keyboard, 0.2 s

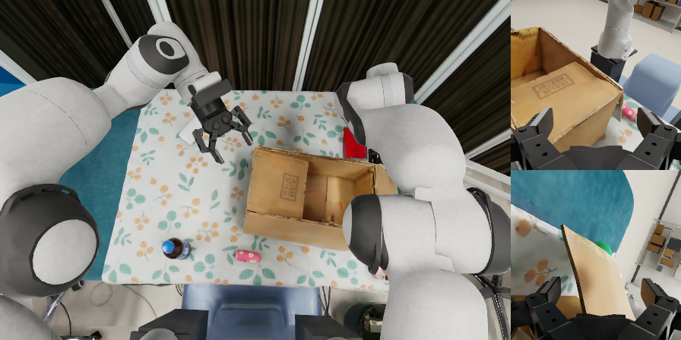R 410 732 248, 20 53 -83, 37 -82 -43, 85. L -52 594 278, 50 48 -72, -76 -15 -63, 85. Camera 848, 0 93 36, 100 0 0

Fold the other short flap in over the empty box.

R> d8 r6 s1 L> a11 f17 s19 k5 q8 j4
